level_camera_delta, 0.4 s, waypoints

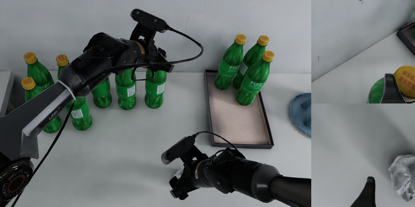R 110 673 225, -20 95 24, 78 0 63, 69. L 27 486 477, 42 66 62, 83 0 -56, 27. Camera 721, 4 83 56, 100 -5 0

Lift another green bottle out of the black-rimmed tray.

R500495501500500501501 L499493499502500500473
